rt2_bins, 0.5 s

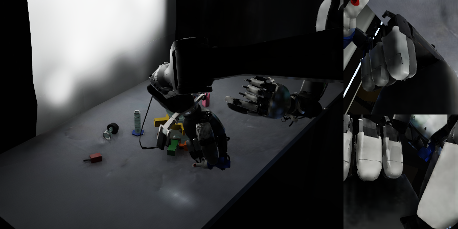R 305 47 162, 66 64 -40, 29 -71 -64, 44, tips 43 108 70, 46 39 76, 27 74 5, 40 74 -9, 51 73 -27. L 227 215 93, -98 16 -11, -3 -69 -72, 34, tips 35 -103 70, 35 -42 72, 12 -75 5, 24 -76 -10, 38 -77 -26. Camera -248 942 737, 56 -66 -51, -76 -65 0

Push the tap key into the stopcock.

0 109 142 135 94 82 149 157 128 128 128 128 128 128 128 128 128 128 128 128 128 128 128 168 117 151 171 118 152 255 128 128 128 128 128 128 128 128 128 128 128 128 128 128 128
